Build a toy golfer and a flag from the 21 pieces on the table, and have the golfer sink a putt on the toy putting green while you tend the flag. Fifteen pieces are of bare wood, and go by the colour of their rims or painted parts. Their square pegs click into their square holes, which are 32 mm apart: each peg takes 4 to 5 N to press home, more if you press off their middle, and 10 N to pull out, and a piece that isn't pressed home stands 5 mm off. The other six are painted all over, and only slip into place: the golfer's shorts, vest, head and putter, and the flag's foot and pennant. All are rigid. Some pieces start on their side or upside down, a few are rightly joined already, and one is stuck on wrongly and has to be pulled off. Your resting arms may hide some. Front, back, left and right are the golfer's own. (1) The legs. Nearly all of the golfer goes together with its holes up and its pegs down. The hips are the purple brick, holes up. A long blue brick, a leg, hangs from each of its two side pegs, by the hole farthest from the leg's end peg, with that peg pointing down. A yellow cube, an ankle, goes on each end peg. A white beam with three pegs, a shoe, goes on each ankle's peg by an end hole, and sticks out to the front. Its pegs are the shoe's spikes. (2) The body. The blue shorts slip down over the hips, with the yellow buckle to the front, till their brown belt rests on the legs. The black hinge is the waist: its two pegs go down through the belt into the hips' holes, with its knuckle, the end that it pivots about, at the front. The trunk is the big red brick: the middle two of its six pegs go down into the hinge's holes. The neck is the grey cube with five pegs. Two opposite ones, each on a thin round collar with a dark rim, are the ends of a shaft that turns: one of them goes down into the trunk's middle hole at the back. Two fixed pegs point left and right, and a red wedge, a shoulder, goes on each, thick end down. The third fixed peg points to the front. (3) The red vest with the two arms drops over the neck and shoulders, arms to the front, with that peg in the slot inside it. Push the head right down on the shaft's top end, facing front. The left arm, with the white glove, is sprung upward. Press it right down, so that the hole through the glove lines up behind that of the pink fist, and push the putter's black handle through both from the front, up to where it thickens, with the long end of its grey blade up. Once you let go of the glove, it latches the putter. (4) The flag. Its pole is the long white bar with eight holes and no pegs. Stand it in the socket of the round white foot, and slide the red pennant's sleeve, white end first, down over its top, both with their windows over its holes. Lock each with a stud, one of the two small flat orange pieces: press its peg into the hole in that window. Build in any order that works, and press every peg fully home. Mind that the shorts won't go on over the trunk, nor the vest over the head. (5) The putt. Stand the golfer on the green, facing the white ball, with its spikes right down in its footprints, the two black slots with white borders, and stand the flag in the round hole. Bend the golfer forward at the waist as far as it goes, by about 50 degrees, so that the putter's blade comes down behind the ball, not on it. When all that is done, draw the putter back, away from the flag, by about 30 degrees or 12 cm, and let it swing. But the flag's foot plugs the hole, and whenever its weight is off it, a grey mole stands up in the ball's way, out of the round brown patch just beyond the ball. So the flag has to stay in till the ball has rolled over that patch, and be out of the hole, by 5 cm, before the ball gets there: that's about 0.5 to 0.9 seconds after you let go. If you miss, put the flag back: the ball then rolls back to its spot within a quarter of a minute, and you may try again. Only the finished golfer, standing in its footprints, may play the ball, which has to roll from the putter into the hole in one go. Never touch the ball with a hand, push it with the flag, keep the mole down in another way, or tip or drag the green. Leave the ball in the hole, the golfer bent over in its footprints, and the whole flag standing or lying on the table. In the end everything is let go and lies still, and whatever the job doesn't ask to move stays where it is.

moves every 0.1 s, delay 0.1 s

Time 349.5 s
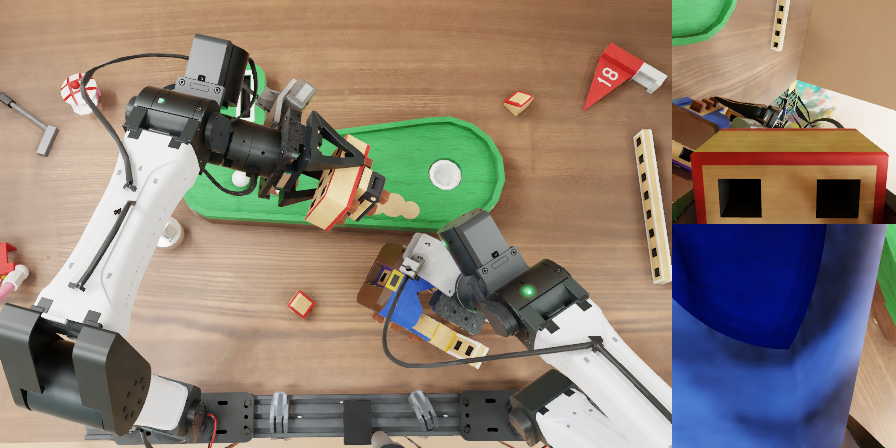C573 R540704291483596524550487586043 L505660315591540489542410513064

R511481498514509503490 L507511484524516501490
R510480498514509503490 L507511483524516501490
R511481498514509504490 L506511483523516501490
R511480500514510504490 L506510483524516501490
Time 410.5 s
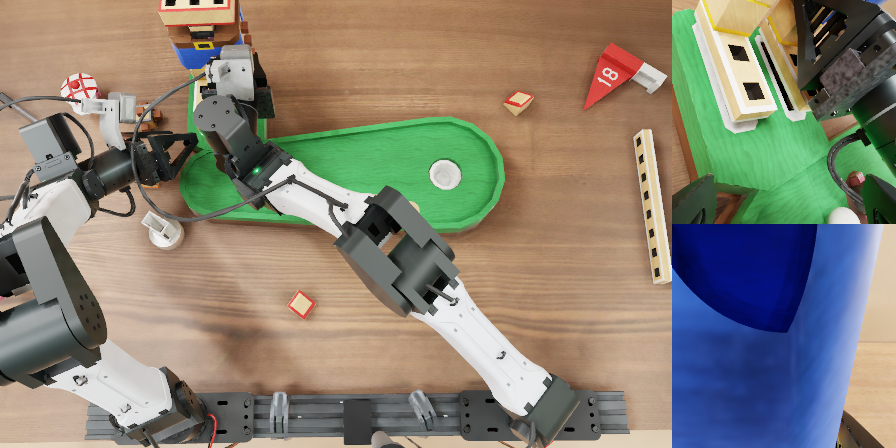C573 R461698381497515599600500503043 L440702349567541562570437466072

R501476499503500503490
R500476499503500503490
R500476499503500503490
R500476499503500503490
R501476499503500503490
R501476499503500503490
R500477499503500503490
R501477499503500502490
R501477499502500502490
R501477499502500502490
R501477499502500502490
R501477499502500502490
R501477499503500502490
R501477499503500502490
R501477499502500502490
R501478499502500502490
R501477499502500502490
R501477499502500502490
R501477499502500502490
R501477499502500502490
R500477499502500502490
R501478499502500502490
R501479499503500502490
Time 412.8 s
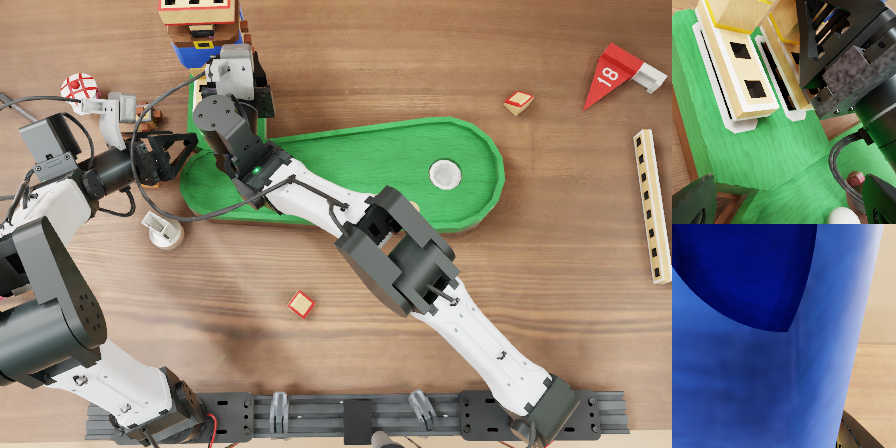C573 R461697381497514599600500503043 L440702349567541562570437466072

R500482499502500502490
R500486499
R500486499
R500486499
R500490499
R500492500501500501490
R500495500
R500498500500500500490
R499501500
R499503500
R499503500
R499503500
R499503500
R499503500
R499503500
R499503500
R499502500
R499503500
R499503500
R499502500
R499503500
R499503500
R499502500
R499503500
R499503500
R499502500
R499503500
R499502500
R499502500
R499503500
R499502500
R499503500
R499503500
R499502500
R499503500
R499502500
R499501500
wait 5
R499504500
R499507500499499499490
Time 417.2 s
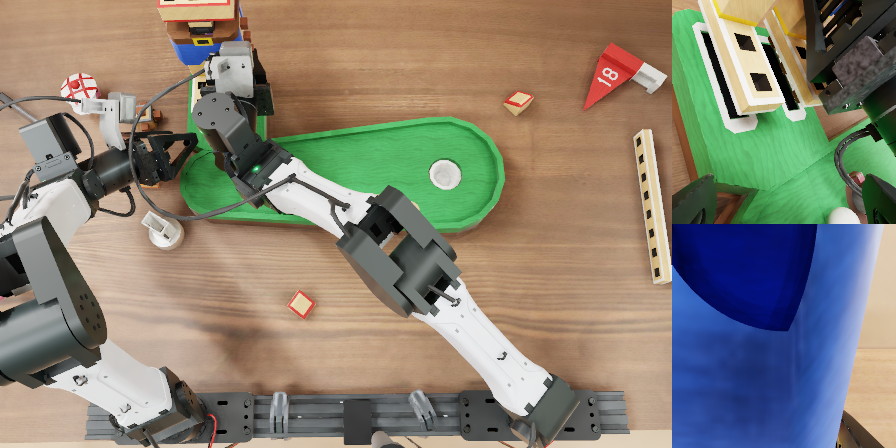C573 R461695381497514599600501503043 L440702349567541562570437466072

R499510499
R499513499
R500516499
R500517499
R500518499
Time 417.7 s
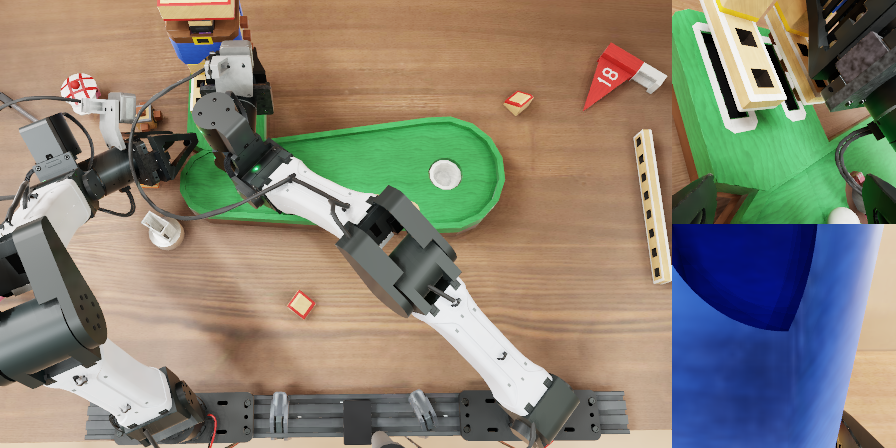C573 R461694381497512599600502503043 L440702349567541562570437466072

R500519499497499498490
R500519499497499498490
R500519499498499498490
R500519499498499497490
R500520499497499497490
R500521499497499497490
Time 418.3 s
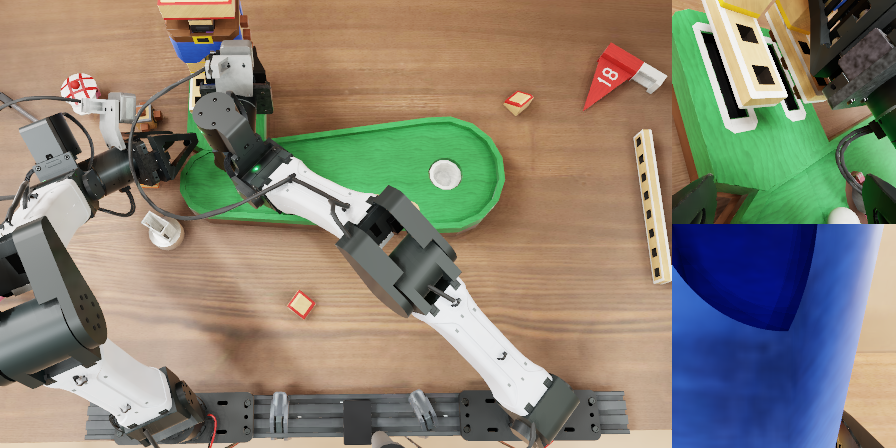C573 R461694381497512599600503503043 L440702349567541562570437466072

R500520499497499497490
R500520499497499497490
R500520499497499497490
R500520499497499497490
R500520499497499497490
R500519499497499497490
R500517499498499497490
R500512499
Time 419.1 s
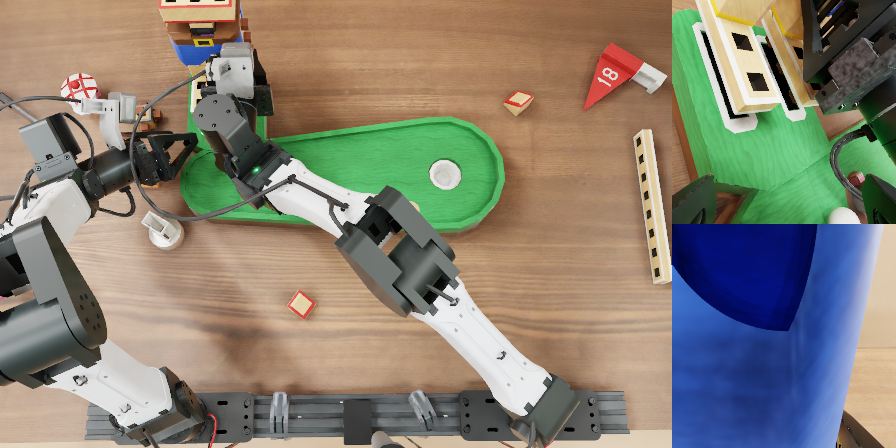C573 R461696381497513599600502503043 L440702349567541562570437466072

R500508499
R500506499
R500506499
R500506499
R500506499
R500506499
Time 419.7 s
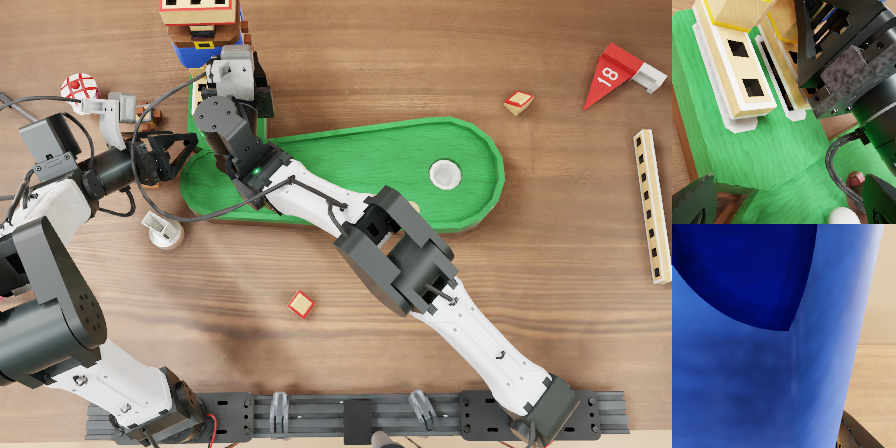C573 R461698381496514599600501504043 L440702349567541562570437466072

R500505499
R500503499
R500503499
R501504500
R501504500500501500490
R502504500
R503504500501501500490
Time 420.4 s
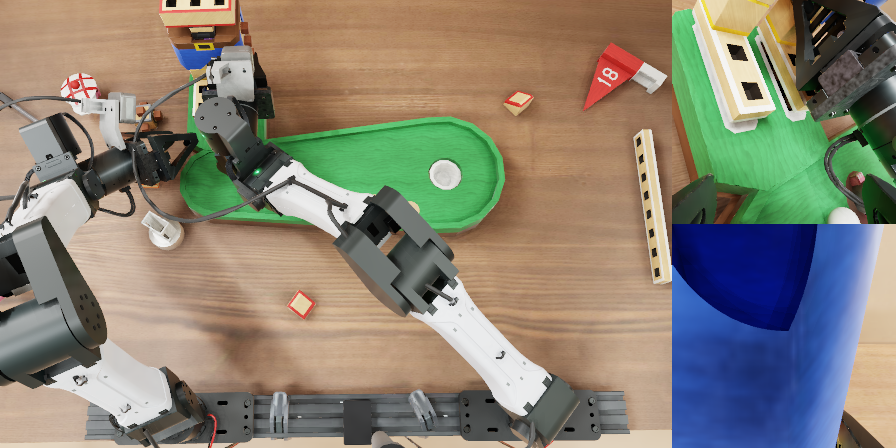C573 R461698381496513599600501504043 L440702349567541562570437466072

R503504500
R503505500
R503505500
R503505500
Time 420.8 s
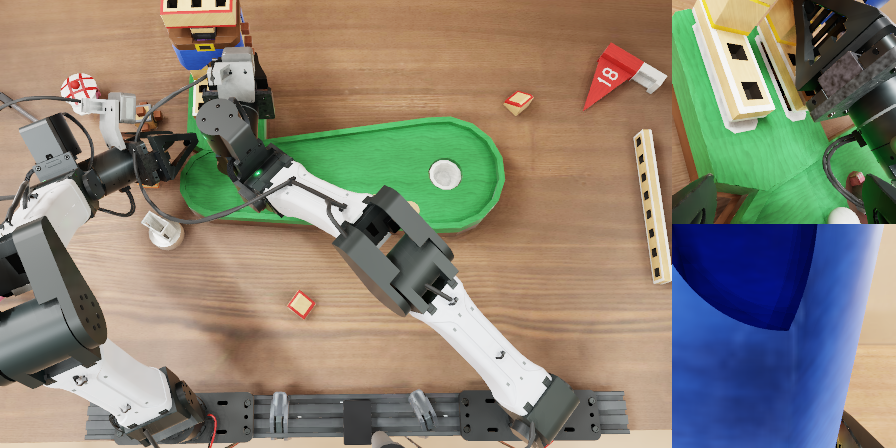C573 R461698381496512599600502504043 L440702349567541562570437466072

R502505500
R501505500
R501505500
R501504500
R501504500
R501504500
R501504500
R501504500
R501504500
R501504500
hold
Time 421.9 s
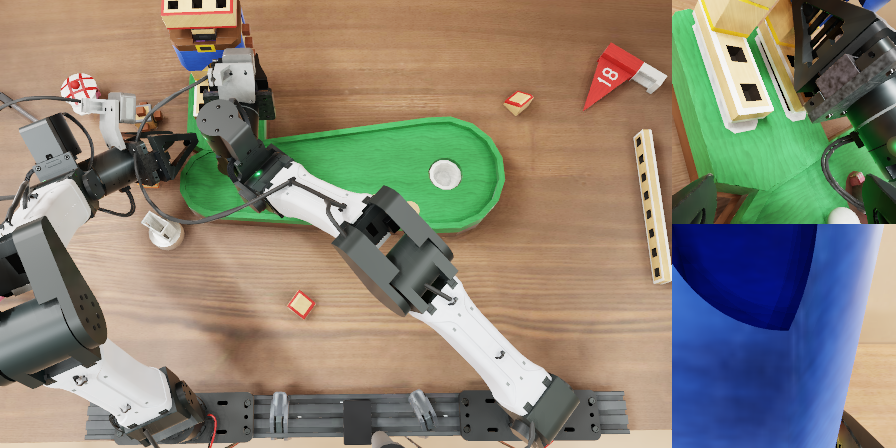C573 R462700381497513599600501503043 L440702349567541562570437466072

R500496500
R500496500
R500496500
R500496500
R500495500
R500496500
R500496500
R500496500
R500496500
R500496500
R500496500
R500496500
R501496500
R501496500
R501496500
R500496500
R500499500
R500502500
R500505500
R500505500
R500505501
R500505501
R500505501
R500505501
R500505501
R500505500
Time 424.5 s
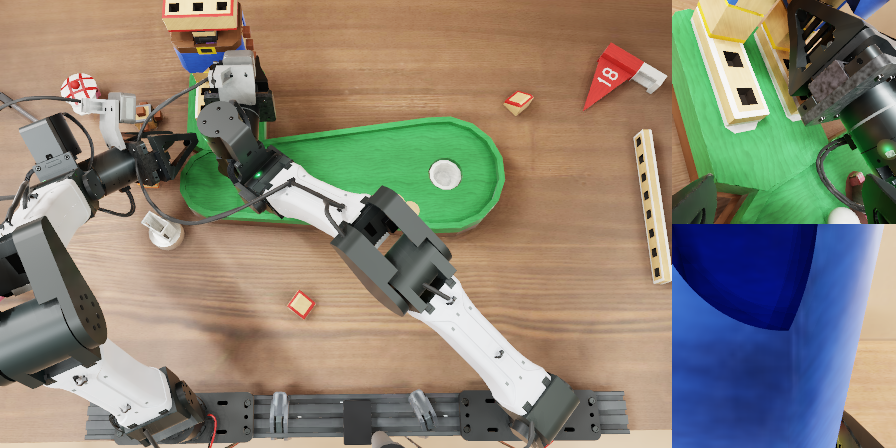C573 R462700381497512599600501503043 L440702349567541562570437466072

R500504500
R499504500
R499504500
R499504500
R499504500
R499504499
R499504499
R499504500
R499504500
R499504500
R499504499
R499504499
R499504499
R499504500
R499504500
R499504500
R499504499
R499504499
R499504500
R499504500499498500525
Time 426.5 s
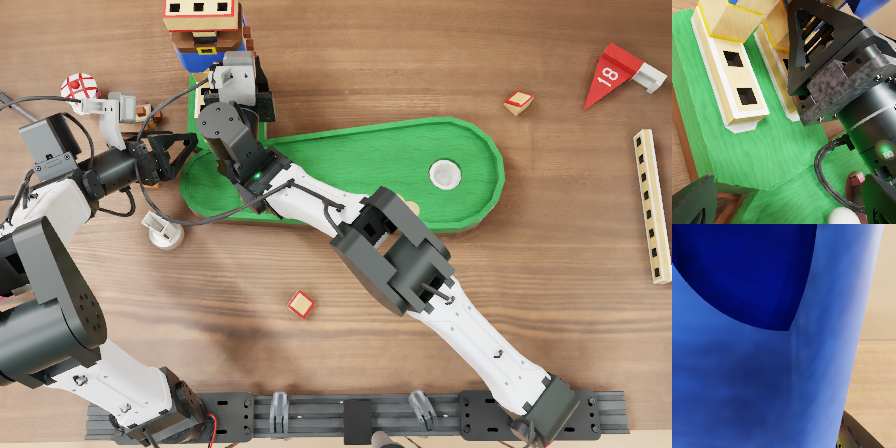C573 R462700381498512599600501502043 L440702349567541562570437466071

R499504499499498500525
R499505499499498499517
R499506499
R499506499498498498500
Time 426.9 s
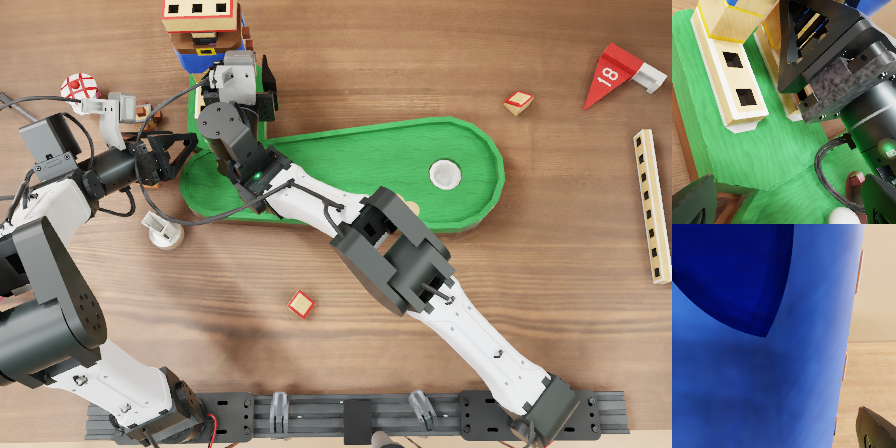C573 R462700381498511599600503502066 L440702349567541562570437466071

R499507499498498498500
R499507499498498498500
R497503485498497498500
R495499471498497498500
R498500474497497497500
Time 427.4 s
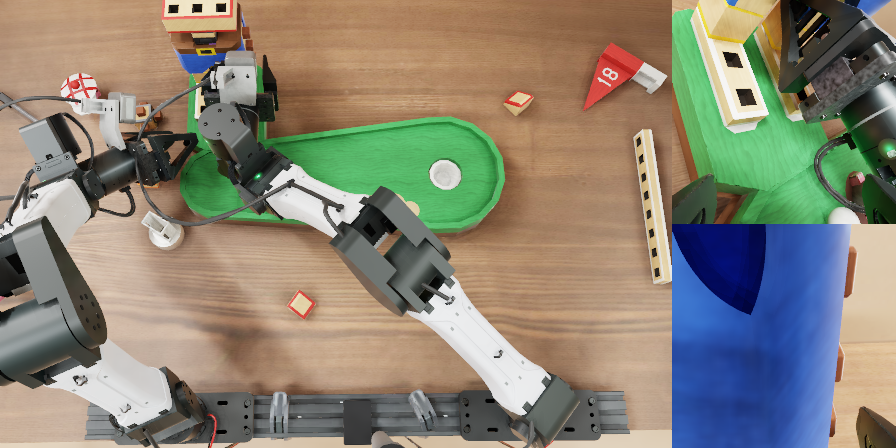C573 R462701380498511599600504502067 L440702349567541562570437466071

R497488470
R499477469
R503475477 L496497498503501505500
R503480486 L492494497504502510500
